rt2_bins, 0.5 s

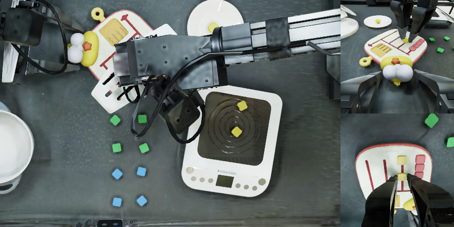R -44 -33 34, 1 3 -100, -68 74 2, 13. L -9 58 17, -14 -87 -47, -99 14 5, 54. Camera -114 -1 884, 0 -11 -99, 0 -99 11

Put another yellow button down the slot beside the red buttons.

0 121 122 128 128 128 128 255 128 128 128 128 128 128 197
